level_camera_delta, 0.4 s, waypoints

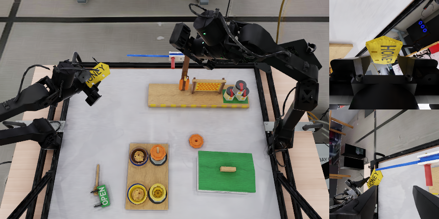R 51 618 499, -60 62 50, 71 70 -2, 38. L -272 834 531, 42 56 71, -66 -35 66, 58. Camera 1000, 1 90 43, 100 -1 0

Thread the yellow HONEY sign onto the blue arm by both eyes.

R500500500500500500501 L537492519535529516489
